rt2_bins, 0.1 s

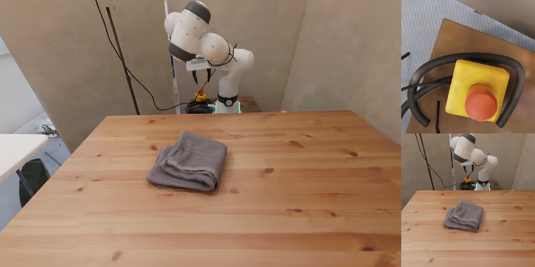R -217 -145 167, 18 6 -98, -34 94 -1, 80. Camera 1018 -166 587, -82 -1 -57, 2 100 -4

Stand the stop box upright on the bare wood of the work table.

0 128 127 118 128 128 127 0
